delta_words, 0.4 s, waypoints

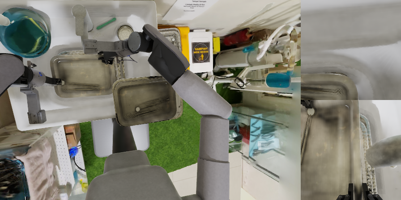R -58 740 80, -57 82 -9, -4 9 100, 15. L -250 744 -40, 7 98 -17, -100 6 -4, 18. Camera 738, 22 96 -16, 98 -22 0

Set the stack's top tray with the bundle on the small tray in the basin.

R right 12 down 19 away 12 ccw 1 close 15 L right 16 down 18 away 9 tipnear 1 ccw 2 close 18
